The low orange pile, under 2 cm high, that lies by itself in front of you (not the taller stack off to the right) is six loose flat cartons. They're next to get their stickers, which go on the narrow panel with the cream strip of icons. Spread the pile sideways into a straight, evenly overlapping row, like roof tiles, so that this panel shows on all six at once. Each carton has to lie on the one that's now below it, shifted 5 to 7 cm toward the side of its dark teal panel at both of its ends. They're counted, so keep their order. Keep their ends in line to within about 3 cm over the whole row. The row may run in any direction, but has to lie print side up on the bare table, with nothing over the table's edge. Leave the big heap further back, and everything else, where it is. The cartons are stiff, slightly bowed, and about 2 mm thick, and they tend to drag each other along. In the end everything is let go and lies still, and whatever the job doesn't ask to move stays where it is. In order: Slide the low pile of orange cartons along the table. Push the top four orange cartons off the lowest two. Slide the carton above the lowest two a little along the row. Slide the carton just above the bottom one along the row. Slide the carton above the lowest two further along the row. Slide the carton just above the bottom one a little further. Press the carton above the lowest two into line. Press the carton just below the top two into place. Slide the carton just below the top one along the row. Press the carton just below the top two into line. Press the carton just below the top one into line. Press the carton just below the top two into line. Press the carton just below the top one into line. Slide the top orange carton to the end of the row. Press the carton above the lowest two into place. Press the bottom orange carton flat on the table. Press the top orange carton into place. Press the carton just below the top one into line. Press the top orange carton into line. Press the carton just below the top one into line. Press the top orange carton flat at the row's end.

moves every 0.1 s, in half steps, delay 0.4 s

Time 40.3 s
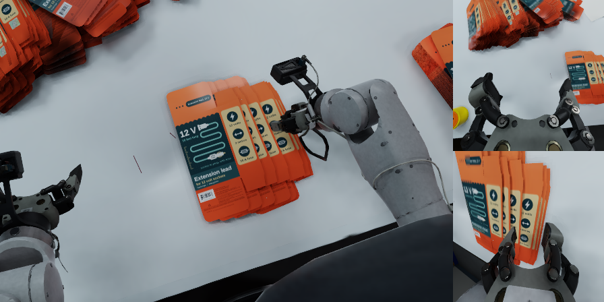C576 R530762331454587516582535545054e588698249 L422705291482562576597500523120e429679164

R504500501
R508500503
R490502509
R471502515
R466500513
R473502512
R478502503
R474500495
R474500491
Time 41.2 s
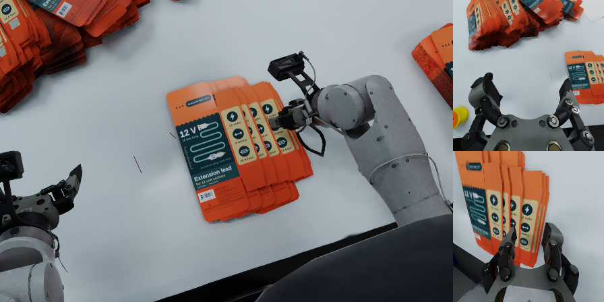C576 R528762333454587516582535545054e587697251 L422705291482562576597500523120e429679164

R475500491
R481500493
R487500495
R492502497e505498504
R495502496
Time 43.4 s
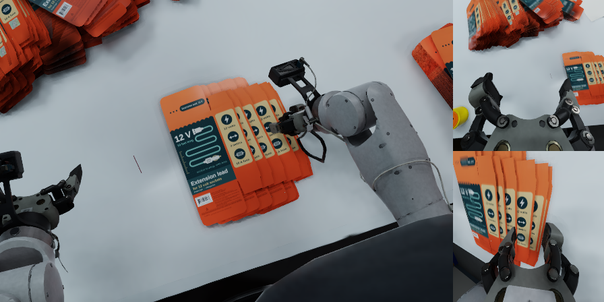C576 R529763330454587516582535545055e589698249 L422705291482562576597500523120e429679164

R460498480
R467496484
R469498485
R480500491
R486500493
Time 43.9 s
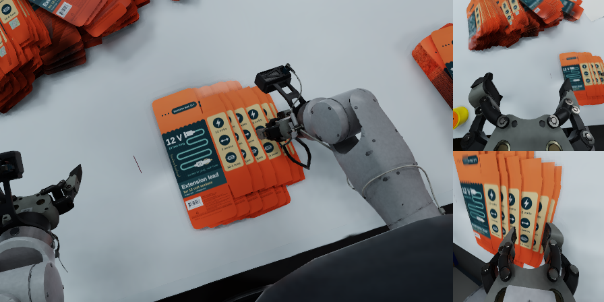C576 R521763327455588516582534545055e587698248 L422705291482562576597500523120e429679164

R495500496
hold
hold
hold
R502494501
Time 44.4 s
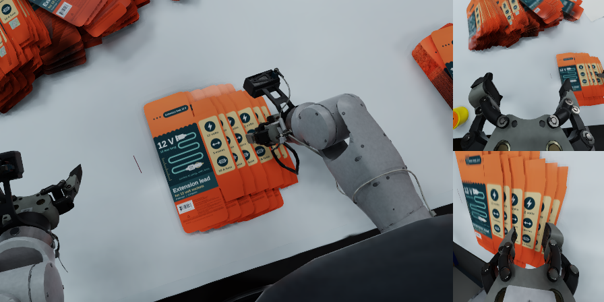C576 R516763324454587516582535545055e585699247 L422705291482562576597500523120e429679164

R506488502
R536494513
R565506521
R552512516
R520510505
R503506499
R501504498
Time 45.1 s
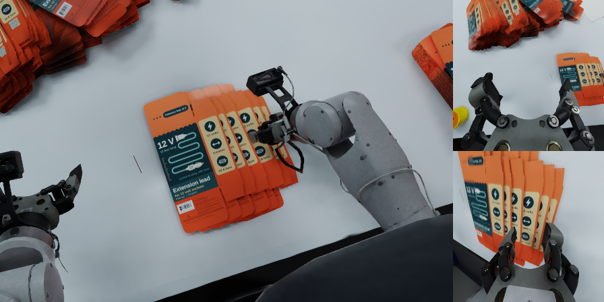C576 R520761325453587516582535546055e586699247 L422705291482562576597500523120e429679164

R448502478
R397500456
R414496461
R467496484
hold
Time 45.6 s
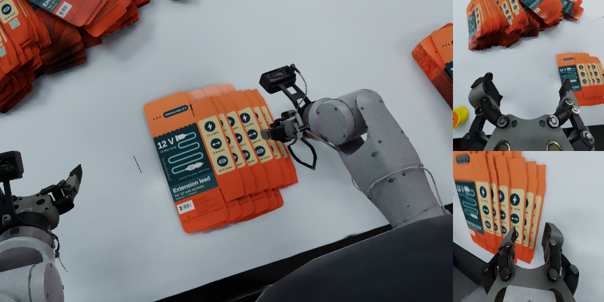C576 R523763326455588517583534545055e588699247 L422705291482562576597500523120e429679164

hold
hold
hold
hold
R503500503
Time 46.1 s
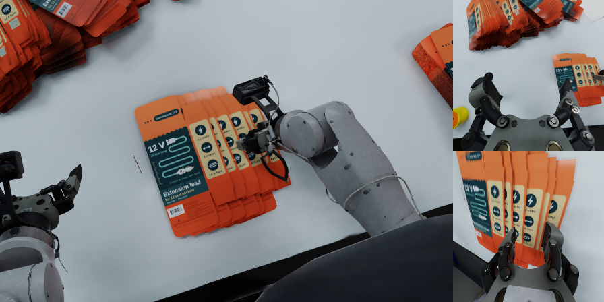C576 R511763321454587516582535546055e583699245 L422705291482562576597500523120e429679164

R503502503
R498502499
R492500497
R489500496
R484500492
R489500494
R493498495
R497500497
R496500499
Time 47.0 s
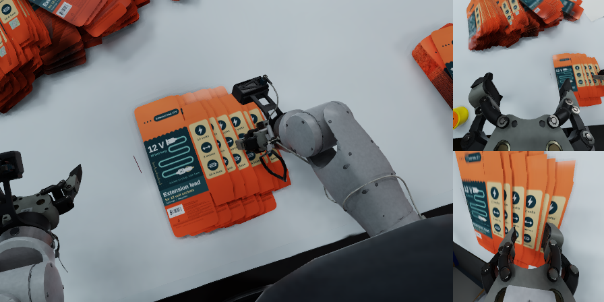C576 R511763321454587516582534545055e582699245 L422705291482562576597500523120e429679164

R497500497
R497498497
R496498499
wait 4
R504496501
R508490503
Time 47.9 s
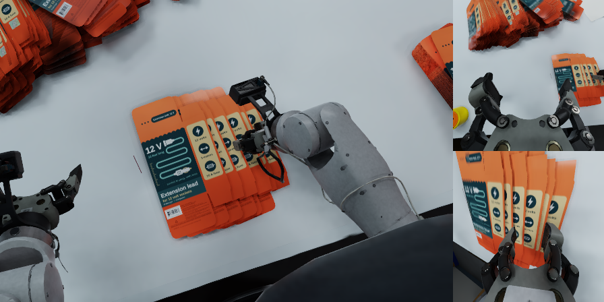C576 R509763321454587516582535545055e581699245 L422705291482562576597500523120e429679164

R495494509
R483502517
R477502507
R474498495
R471500486
R467500484
R464498483
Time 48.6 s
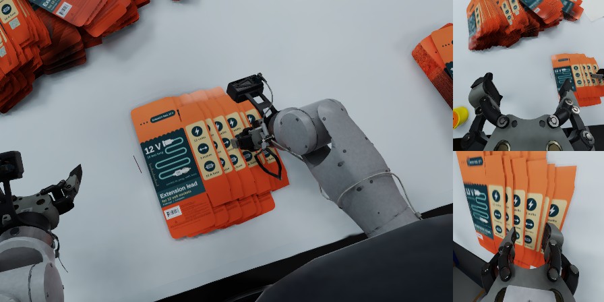C576 R508762322454587516582535545055e580698247 L422705291482562576597500523120e429679164

R465498484
R469498485
R475500487
R486500493
R492500497
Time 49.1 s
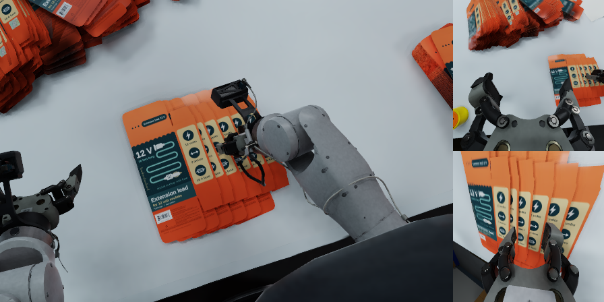C576 R500762318454587516582535545055e576698246 L422705291482562576597500523120e429679164

hold
hold
hold
hold
R503494503
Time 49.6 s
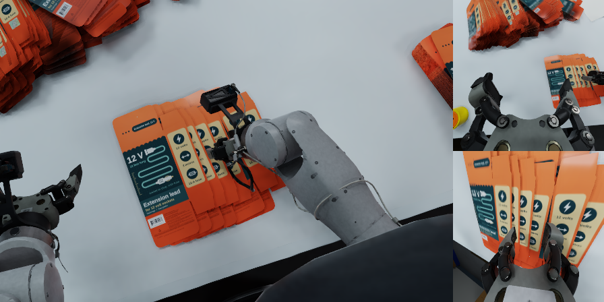C576 R495762316454587516582535545055e574698245 L422705291482562576597500523120e429679164

R507488505
R543494498
R577504491
R599514488
R601512489
R565512495
R529512497
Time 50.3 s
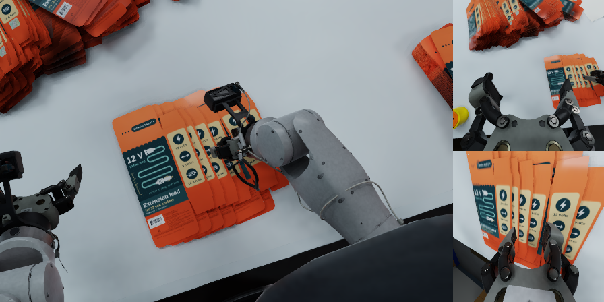C576 R500760316453587516582535546055e576699244 L422705291482562576597500523120e429679164

R503504499
R503504499
R489504490
R473502480
R463502472
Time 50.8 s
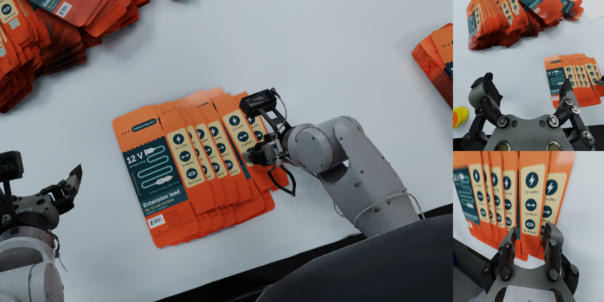C576 R514763314454587516582535545055e587701239 L422705291482562576597500523120e429679164

R464500475
R476498483
R488498492
R497500497
hold
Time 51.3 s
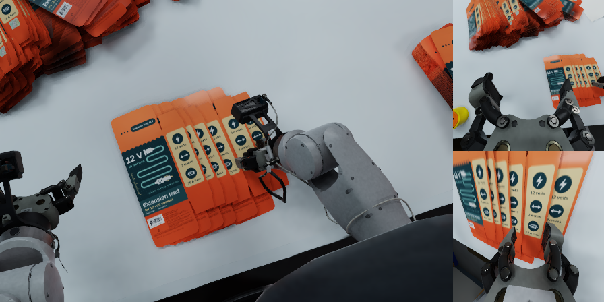C576 R510763311455588516582534545055e585701237 L422705291482562576597500523120e429679164

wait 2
R503494499
R506486502
R493492538
R481500574
R473496594
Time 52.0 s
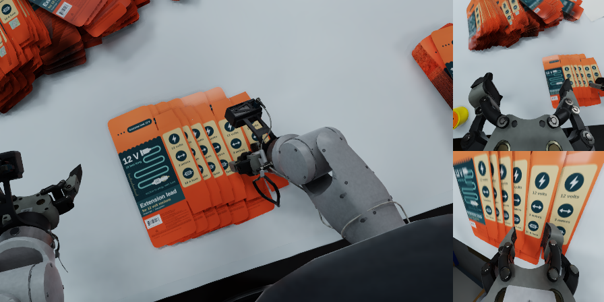C576 R507763309454587516582535545055e584701237 L422705291482562576597500523120e429679164

R475496597
R485498561
R497500522
R499506502
R500504500
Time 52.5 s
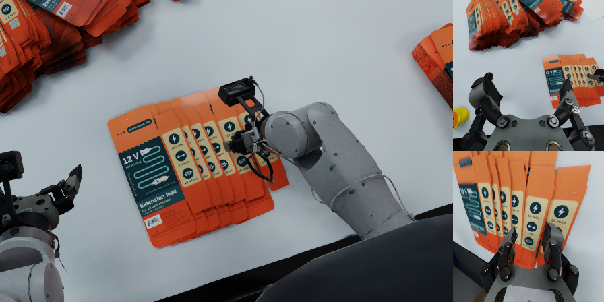C576 R504763322454588516582535546055e578698247 L422705291482562576597500523120e429679164

R485500499
R473498499
R477498498
R487500500
R496500501
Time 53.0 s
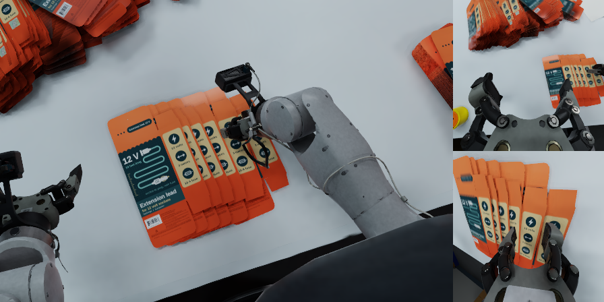C576 R502763327454588516582535545055e575695253 L422705291482562576597500523120e429679164

hold
hold
hold
R504490501
R508480503
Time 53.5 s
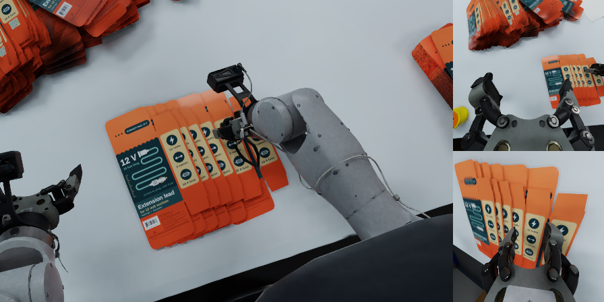C576 R499763327454587516582535545055e572695253 L422705291482562576597500523120e429679164

R497486467
R487500428
R483510403
R483506403
R490506444
R496508480
R502506501
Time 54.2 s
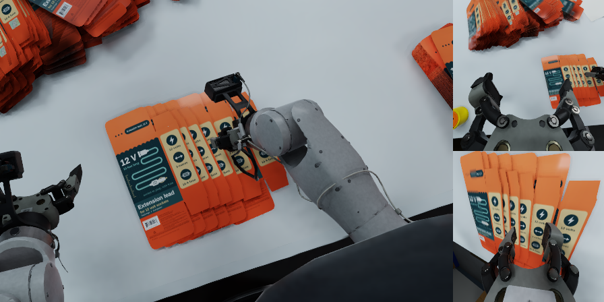C576 R497760319454587517582534545055e574697247 L422705291482562576597500523120e429679164

R504506501
R495504496
R486502491
R483502488
R483502488
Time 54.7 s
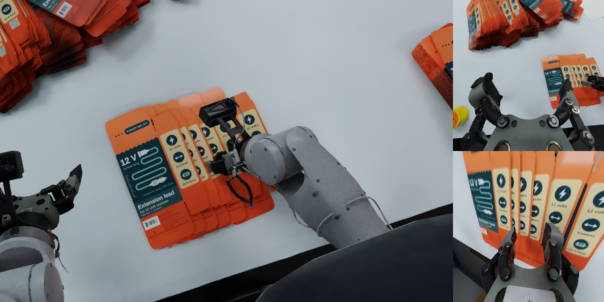C576 R495762309454587516582535546055e575700240 L422705291482562576597500523120e429679164

R488502492
R494502494
hold
hold
hold
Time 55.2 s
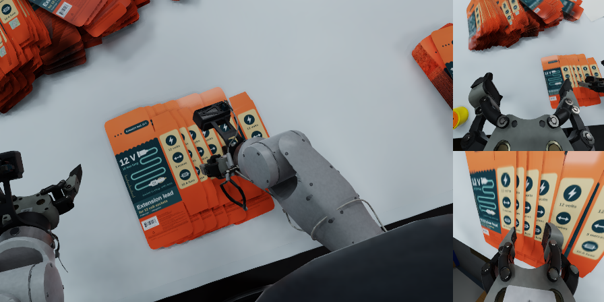C576 R492762307454587516582535545055e574699239 L422705291482562576597500523120e429679164

hold
R504496501
R508490503
R516494516
R524502529
R519506524
R509506512
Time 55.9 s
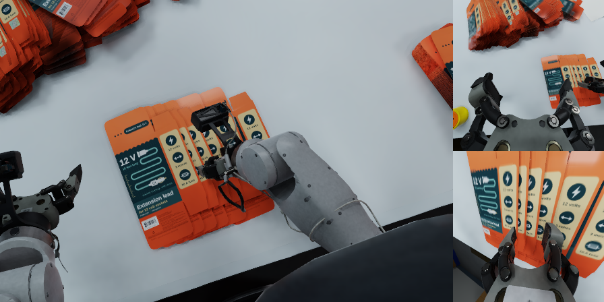C576 R491761307454587516582535546055e573699239 L422705291482562576597500523120e429679164

R503504503
R501502503
R489500496
R476500490
R478498490
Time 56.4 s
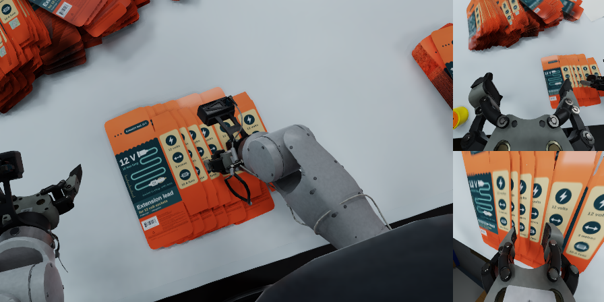C576 R494762310454587516582535545055e574699240 L422705291482562576597500523120e429679164

R487498495
R496498501
hold
hold
hold
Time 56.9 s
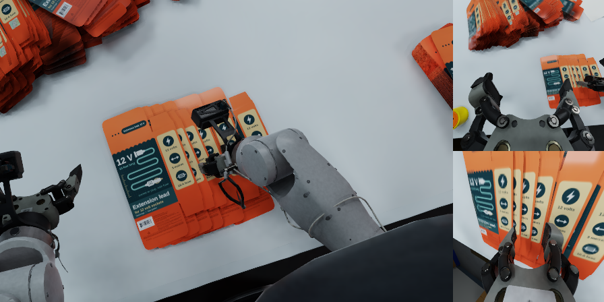C576 R491762308454587516582535545055e573699240 L422705291482562576597500523120e429679164

R501492503
R506486502
R516490484
R525502464
R519512469
R509510486
R504504499
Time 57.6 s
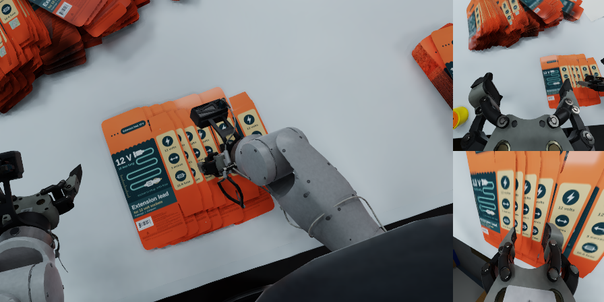C576 R491760308454587516582535545055e573699240 L422705291482562576597500523120e429679164

R504504501
R504504501
R504504501
R504502501
R504502501
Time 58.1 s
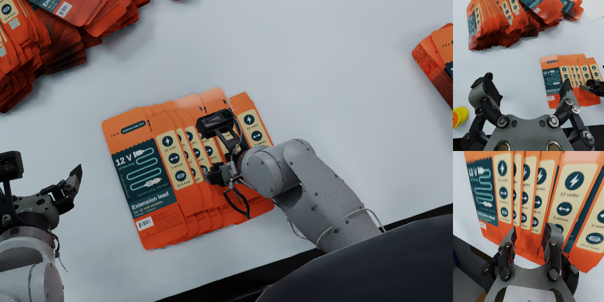C576 R494761304454587516582535545055e576700236 L422705291482562576597500523120e429679164

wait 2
R493500495
R484502490
R484502490
R488500492
R493498495
R495498496
R497500497
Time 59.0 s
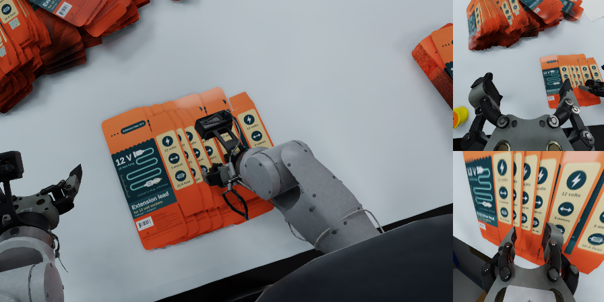C576 R493762303454587516582534545055e575700235 L422705291482562576597500523120e429679164

hold
R496498499
hold
hold
hold
hold
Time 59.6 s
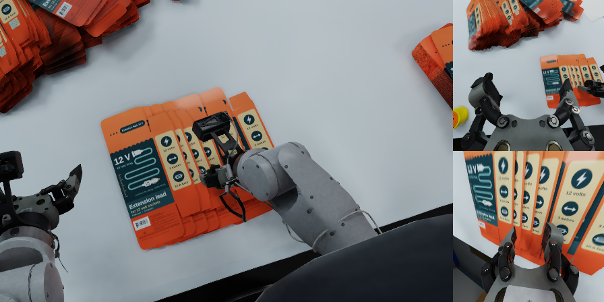C576 R492762302454587516582535545055e575700235 L422705291482562576597500523120e429679164

R504496501
R508492503
R481494523
R456500542
R451498544
R462498536
R472500514
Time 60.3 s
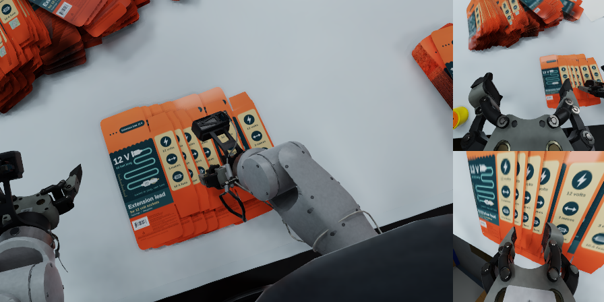C576 R491761303454587516582535546055e574700236 L422705291482562576597500523120e429679164

R475498498
R472500488
R469500485
R470498488
R476498490e494494511
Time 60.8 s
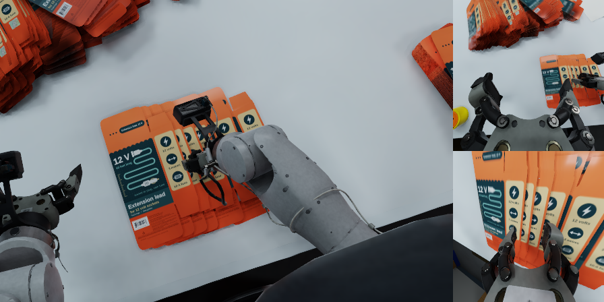C576 R482762309454587516582535545055e566696244 L422705291482562576597500523120e429679164

R485498495e502496513
R494502500
R501502503
hold
hold
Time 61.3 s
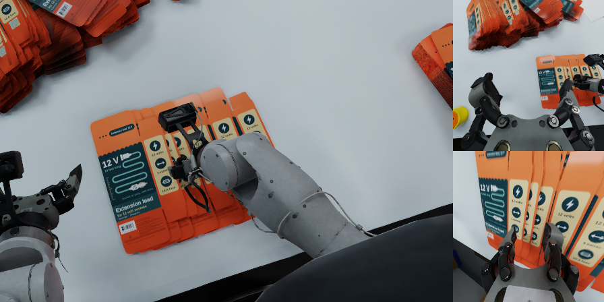C576 R475761306454587516582535545055e563695244 L422705291482562576597500523120e429679164

hold
R505494504
R509488505
R507496517
R505506527
R504508520
R501504509
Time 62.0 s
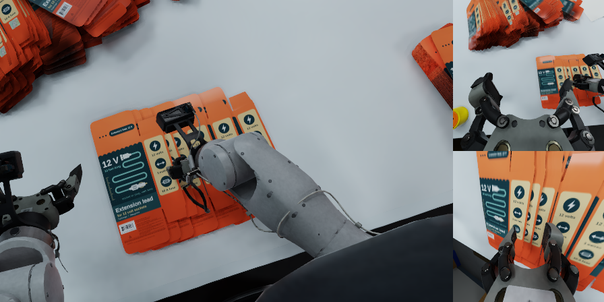C576 R475761306454587516582535546055e563695245 L422705291482562576597500523120e429679164

R500506500e509498512
Re508498513
R499504504
R492502499
R489500496
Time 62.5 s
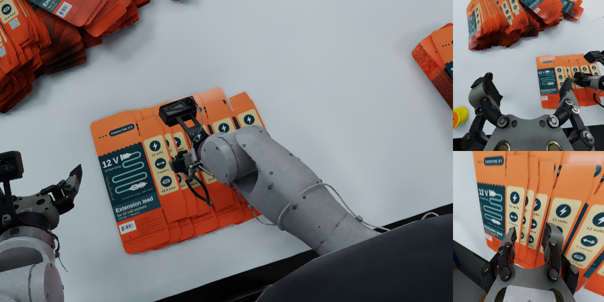C576 R476761309454587516582535545055e563694247 L422705291482562576597500523120e429679164

R491498497
R496500501
hold
hold
hold
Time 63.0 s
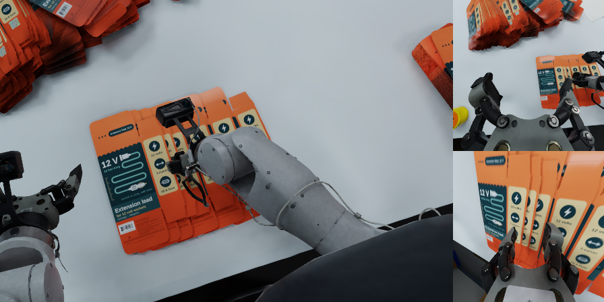C576 R474762309454587516582535545055e563694248 L422705291482562576597500523120e429679164

hold
R502494501
R508490503
R490494503
R471502503
R468502501
R474500502
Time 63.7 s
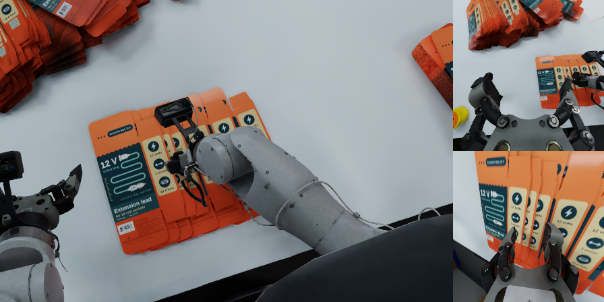C576 R474761309454587516582535546055e562693249 L422705291482562576597500523120e429679164

R479502495
R476500490e491490514
R471500486e489488513
R473502486
R474502484
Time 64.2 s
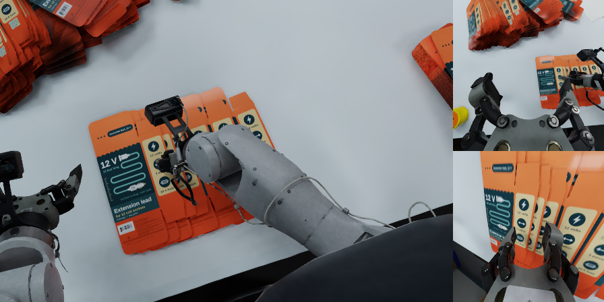C576 R469761309454587516582535545055e558691250 L422705291482562576597500523120e429679164

R474502483
R484502490
R492502493
R499502497
Re505498510
